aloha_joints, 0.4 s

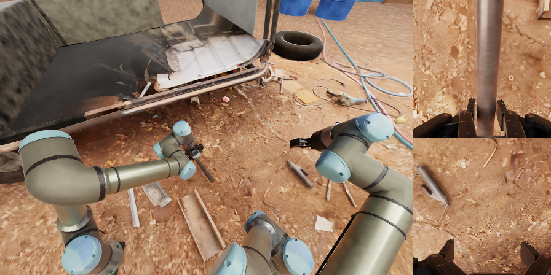R joints 45 -127 111 -94 -69 -41, 374 -453 404, 47 4 -88, -2 100 4, 88. L joints 40 -71 105 -137 -92 -82, 496 10 106, 11 -18 -98, -52 83 -21, 31. Camera -60 -39 972, 64 -2 -77, 1 -100 3
[0.700, -1.238, 1.828, -2.386, -1.597, -1.423, 0.35, 0.781, -2.212, 1.945, -1.648, -1.212, -0.720, 1.00]

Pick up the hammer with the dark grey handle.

[0.675, -1.328, 1.893, -2.304, -1.663, -1.857, 0.00, 0.781, -2.212, 1.945, -1.648, -1.212, -0.720, 1.00]
